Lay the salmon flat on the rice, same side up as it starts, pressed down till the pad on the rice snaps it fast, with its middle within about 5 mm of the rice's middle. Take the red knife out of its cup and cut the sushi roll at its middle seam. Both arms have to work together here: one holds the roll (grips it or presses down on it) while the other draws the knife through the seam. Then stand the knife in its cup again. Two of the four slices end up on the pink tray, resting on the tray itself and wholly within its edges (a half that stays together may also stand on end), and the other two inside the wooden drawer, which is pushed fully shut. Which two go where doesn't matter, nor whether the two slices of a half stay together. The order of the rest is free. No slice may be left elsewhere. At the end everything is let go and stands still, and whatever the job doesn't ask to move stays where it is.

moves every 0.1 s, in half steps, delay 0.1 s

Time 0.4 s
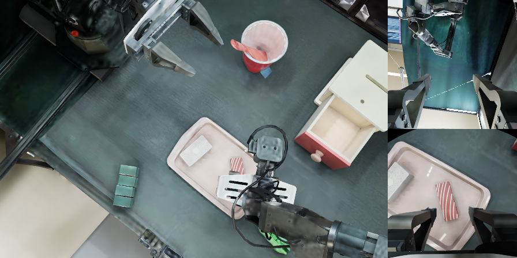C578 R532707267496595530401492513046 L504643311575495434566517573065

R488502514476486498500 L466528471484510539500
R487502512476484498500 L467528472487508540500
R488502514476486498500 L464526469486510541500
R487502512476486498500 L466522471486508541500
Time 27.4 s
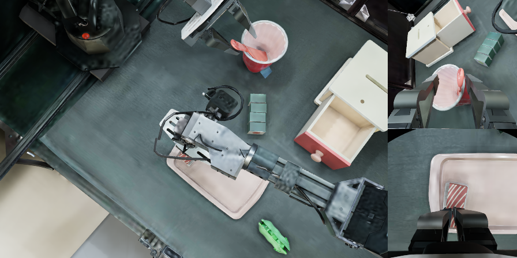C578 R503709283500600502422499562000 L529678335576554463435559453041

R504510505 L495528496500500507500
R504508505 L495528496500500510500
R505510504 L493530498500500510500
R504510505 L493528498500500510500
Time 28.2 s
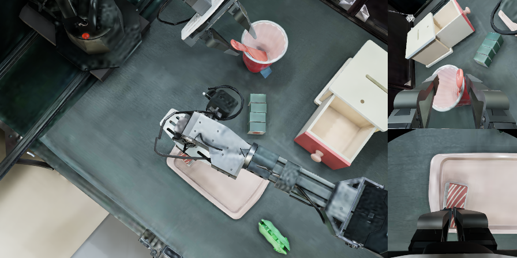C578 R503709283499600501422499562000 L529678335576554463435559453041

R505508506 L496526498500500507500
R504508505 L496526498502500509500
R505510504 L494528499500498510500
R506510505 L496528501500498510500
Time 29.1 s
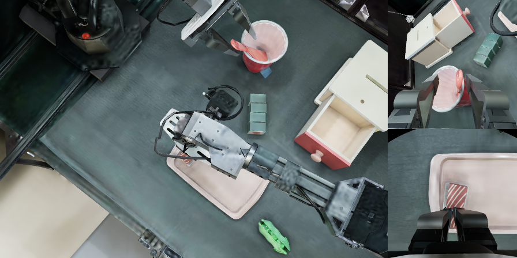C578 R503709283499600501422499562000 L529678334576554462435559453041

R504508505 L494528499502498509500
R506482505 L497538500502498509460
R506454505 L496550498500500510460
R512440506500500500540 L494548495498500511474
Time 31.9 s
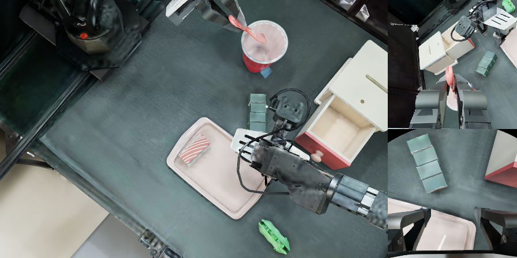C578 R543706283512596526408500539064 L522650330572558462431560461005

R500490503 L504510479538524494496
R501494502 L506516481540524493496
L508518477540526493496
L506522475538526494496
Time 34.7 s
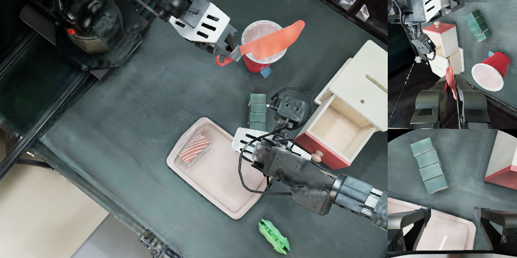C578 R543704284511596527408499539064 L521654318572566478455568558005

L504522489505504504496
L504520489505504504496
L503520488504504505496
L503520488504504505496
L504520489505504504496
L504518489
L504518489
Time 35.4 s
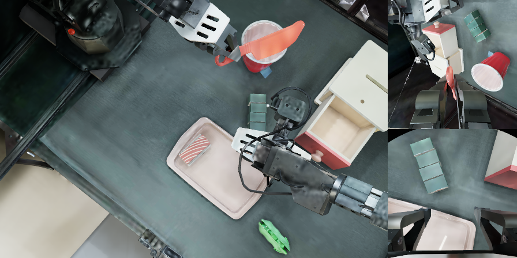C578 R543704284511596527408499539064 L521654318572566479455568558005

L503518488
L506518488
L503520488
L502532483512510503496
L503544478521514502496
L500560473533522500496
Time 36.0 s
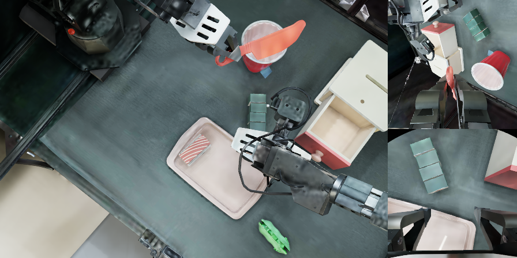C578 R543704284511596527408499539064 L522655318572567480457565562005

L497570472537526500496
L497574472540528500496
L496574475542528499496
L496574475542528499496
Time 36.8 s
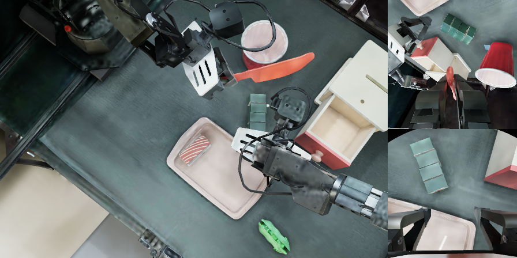C578 R543704283511596527408499539064 L522671310572568488484533593005

L492572479539530498496
L490568480539530498496
L491564484538530497496
L490562487532526499496
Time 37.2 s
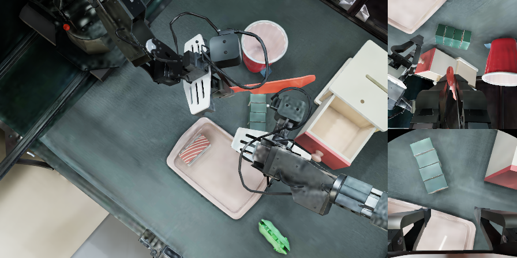C578 R543704283511596527408499539064 L521679307574567491500514599005

L489564488527520502496
L489566488516514505496
L487566492512508506496
L488562497509506506496
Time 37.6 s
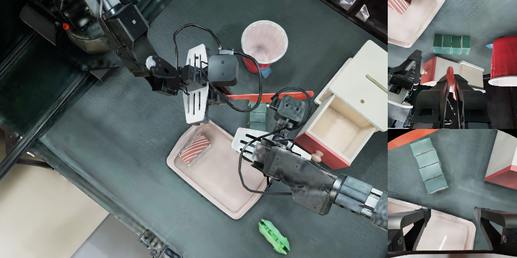C578 R543704284511596527408499539064 L521685305574567491507506600005

L489556498506504505496
L488550497506504505496
L489546498506504505496
L487544500506504505496
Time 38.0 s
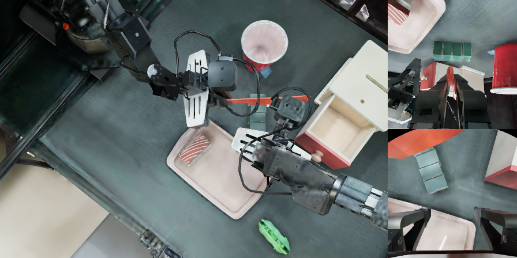C578 R543704283511596527408499539064 L522690304574567492506505600005

L486546501508504507496
L486546501508506507496
L486542501506504505496
L485536504506504505496
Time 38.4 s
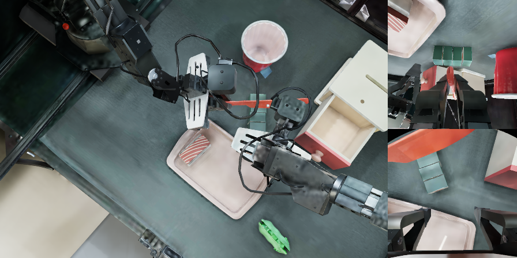C578 R543704283511596527408499539064 L522692304574567491507505600004

L485530504506504505496
L485528504508504507496
L487528502506504505496
L486526501506504505496
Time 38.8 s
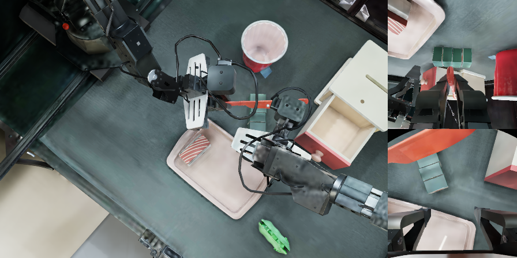C578 R543704283511596527408499539064 L522693304574567491507505600004

L487526502506502505496
L487528502505502506496
L487528502505502506496
L487528502505502506496
L487528502506504505496
L488528504506502505496
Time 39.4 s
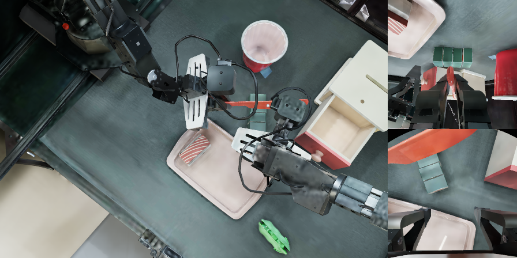C578 R543704283511596527408499539064 L522693304574567491507505600004

L485528504508502507496
L486528505506502508496
L487526502505502506496
L488524501506504505496
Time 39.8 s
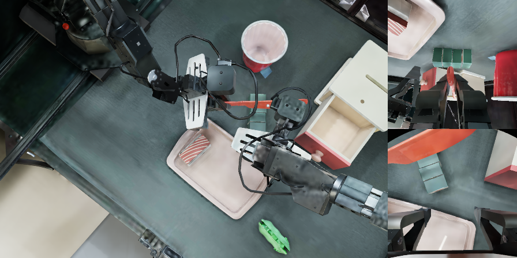C578 R543704283511596527408499539064 L521693304574567491507505600004

L488524501506504505496
L490526503506502505496
L490524503506502505496
L488524501506504505496
L488524501506504505496
L490524503506502505496
L488524501506502505496
L488524501506504505496
L488524501505504504496
L488524501505504504496
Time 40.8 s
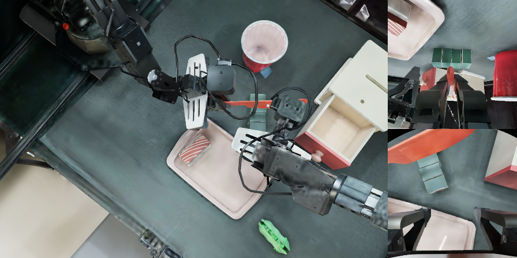C578 R543704283511596527408499539064 L521693304574567492507505600004

L488526501506504505496
L487526502505502506496
L487526502505502506496
L488524501506502505496
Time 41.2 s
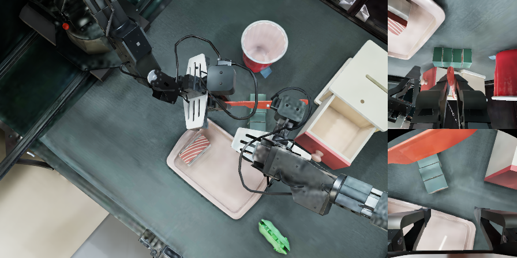C578 R543704283511596527408499539064 L521693304574567491507505600004

L488524501506502505496
L487526502506504505496
L487524500505504506496
L488526501506504505496
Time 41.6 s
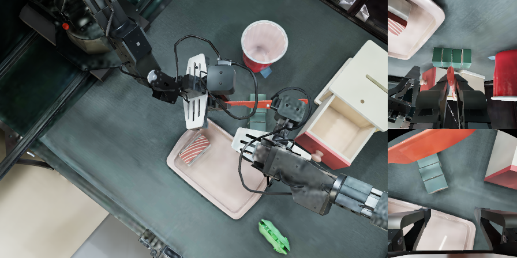C578 R543704283511596527408499539064 L521693304574567491507505600004

L488524501506504505496
L488524501506504505496
L488524501506502505496
R497502510497490500500 L486534501508504507496
R494504519496480501500 L484544502508506507496
R492504533492474503500 L480552497507508510496
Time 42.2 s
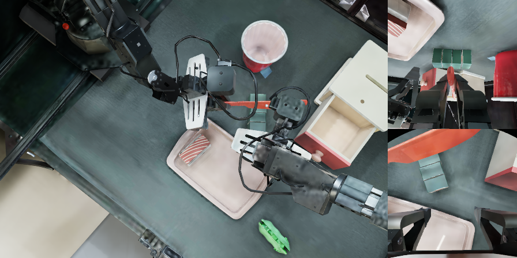C578 R543705284510596526405500532064 L521694304573567491508504600004

R489508538492470503500 L477556500510508510496
R489514538492472503500 L480548503509506508496
R488518534492472503500 L482536503508504507496
R489520528492478503500 L485530504506504505496
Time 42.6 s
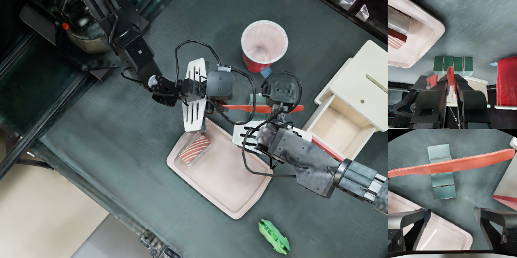C578 R542705290503597523401500513064 L521698304572569491509503599004

R492520529494484502500 L484530505506504505496
R492524529497494502500 L485528506506502505496
R493528528 L484528505508502507496
R494530525 L484528505508502507496
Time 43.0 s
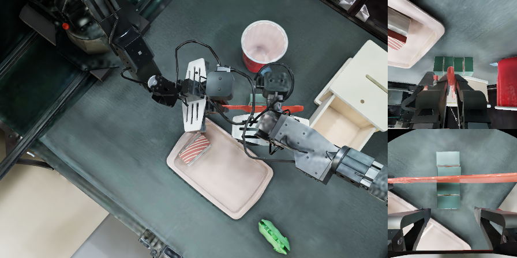C578 R541708294501598521400500506064 L520698304572569491509503600004

R496524521 L485526504506504505496
R495522516 L487526502506504505496
R495520516 L485526504506504505496
R495520516 L486528505505502506496
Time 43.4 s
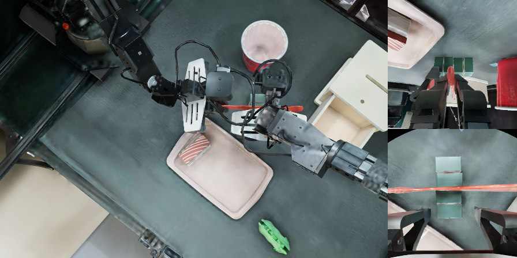C578 R541711296501598521400500506064 L520698304572568491510503599004

R496520515 L486528505505502506496
R496518515 L485528506508502507496
R496514511 L486528508508502507496
R496510508 L486526505506502505496
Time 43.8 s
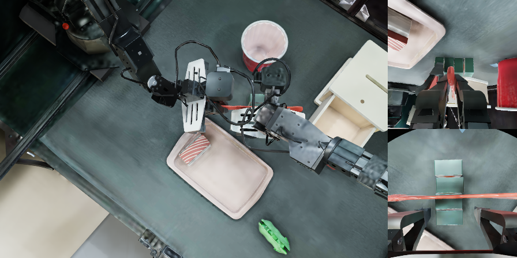C578 R542713298501598521400500507064 L520698304572569491510504599004

R493508508 L486526505506502505496
R495508506 L486526505506502505496
R495508506 L486526505506502505496
R495506506 L486526505506502505496
R495506506 L486526505506502505496
R495506506 L485526504508504507496
R496508505 L485526504508504507496
R497506502 L485526504505502506496
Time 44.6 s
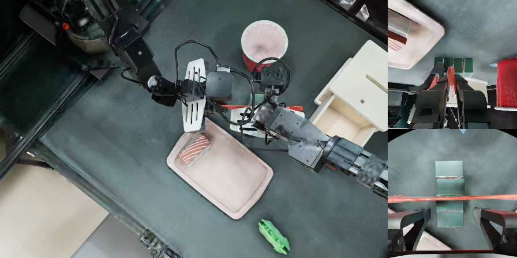C578 R541713298501598521400499507064 L520698304572569491510503599004

R497502502 L488524504504502505496
R498502504 L488526504506502505496
R500504503 L488524504506502505496
L486524505506502505496
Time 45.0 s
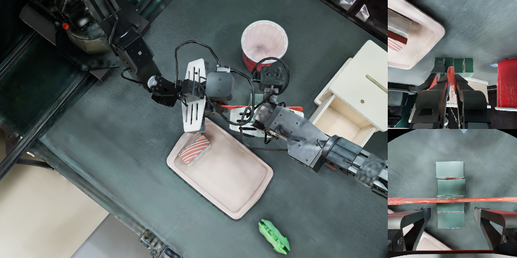C578 R541713298501598521400499507064 L520698304572569491509503600004

L486524505506504505496
L486524505506504505496
L486524505506504505496
L486524505506502505496
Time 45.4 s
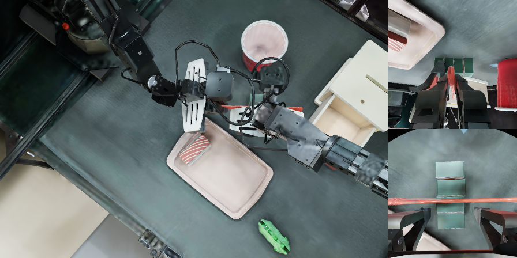C578 R541714299501598521400499507064 L520698304572569491510503599004

L486524505506502505496
L490520503504502505496
L490520503504502505496
L490520503505502504496
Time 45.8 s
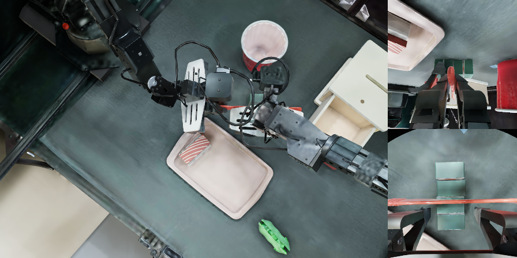C578 R541714299501598521400499507064 L520699304571569491510503599004

L489520506505502504496
L489518506505502504496
L491518504
L491518504
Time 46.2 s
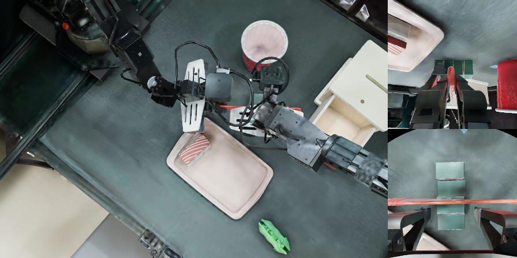C578 R541714299501598521400499507064 L520699304571569491511502599004

L490516503
L490516503
L491516504
L491516504
L492516503
L492516503
L491516504
L492516503
L490518503
L492516503
L491516504
R500500500500500500460 L491516504
R500502500500500500460 L491516504
R500500500500500500460 L492520503502498503496
R500500500500500500464 L494524502501498502496
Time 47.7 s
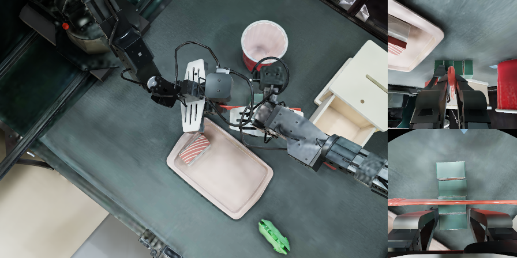C578 R541714299501598521400499507037 L520699304572569491510502599004

R500502500500500500464 L488524504
R500502500500500500464 L480522507
L476522511
L473522510
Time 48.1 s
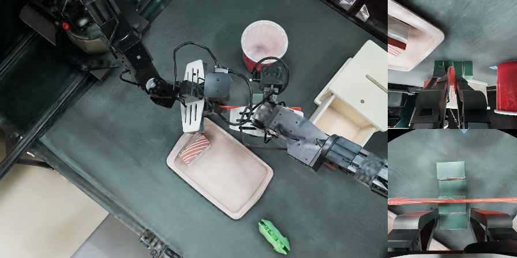C578 R541714299501598521400499507037 L519700304573568491509503600004

L472522509
L470520510
L470518510
L471518512
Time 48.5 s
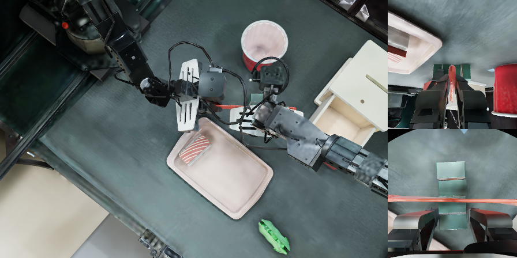C578 R541714299501598521400499507037 L516701305572569491509503600004

L474520509
L476518508
L482520506
L487524502
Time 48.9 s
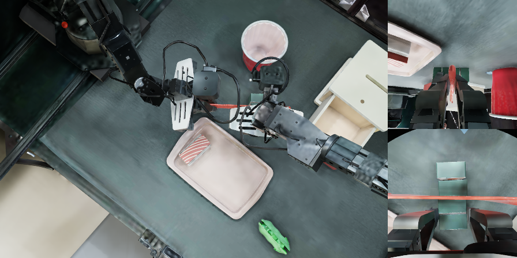C578 R541714299500598521400499507037 L514702305572568491509503600004

L497522500
L504526499505502506497
L512524499502500506497
L518520494
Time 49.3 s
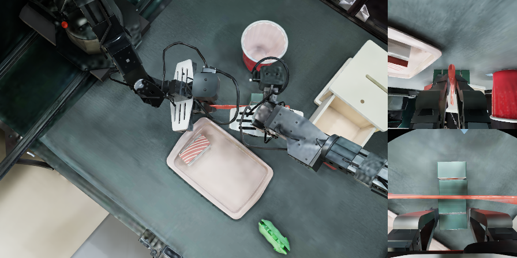C578 R541714299500598521400499507037 L515704305571569491510503599004

L520518493504500505497
L520516490
L505518496503502508497
L490518500501502512497
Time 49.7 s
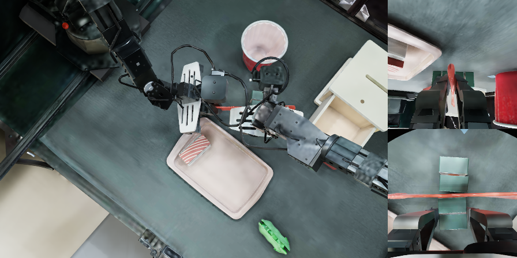C578 R541714299500598521400499507037 L518705305570571492509502600004

L478518501502502513497
L480514503501500512497
L482510503502500509497
L481510504500500507497
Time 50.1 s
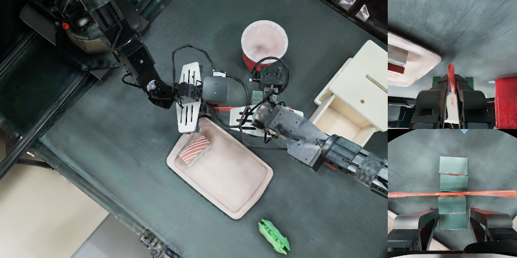C578 R541714299500598521400499507037 L516707305566575492510502600004

L478510504502500509497
L476512505502500509497
L479512506500500507497
L484512505
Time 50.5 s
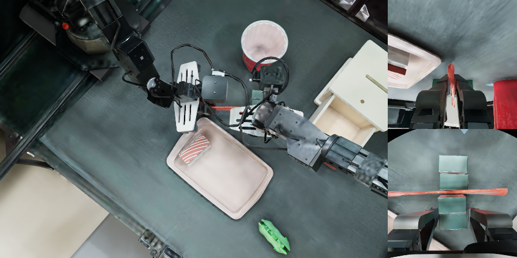C578 R541714299500598521400499507037 L514707305564577492508503600004

L489510506
L491510504
L490510503
L491510504
L492508503
L491510504
L491510504
L492510503
L491510504
L491510504
L491510504
L491510504
L492508503
L491510504
L491510504
L492510503
L491510504
L492508503
L491510504
L491510504
L491510504
L491510504
L491510504
